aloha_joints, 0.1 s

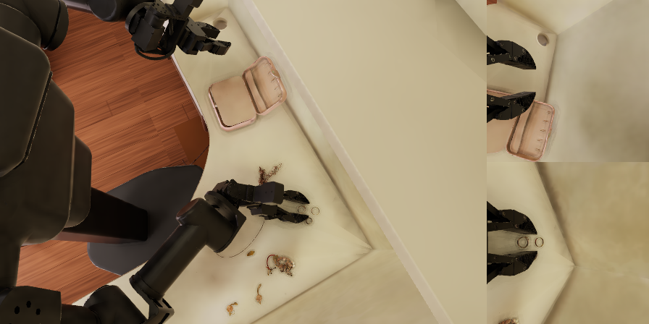R joints -10 -13 44 -95 -38 15 -60, 502 -77 18, 84 -19 -50, -22 -97 0, 33. L joints 44 46 25 -149 92 27 73, 322 393 164, 60 37 -70, 53 -85 0, 44. Camera 323 -175 876, 3 28 -96, 99 -11 0
[0.768, 0.797, 0.445, -2.599, 1.603, 0.475, 1.281, 0.41, -0.171, -0.221, 0.773, -1.653, -0.665, 0.257, -1.052, 0.31]

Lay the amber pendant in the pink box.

[0.768, 0.797, 0.445, -2.599, 1.603, 0.475, 1.281, 0.41, -0.162, -0.238, 0.775, -1.706, -0.677, 0.283, -1.080, 0.32]
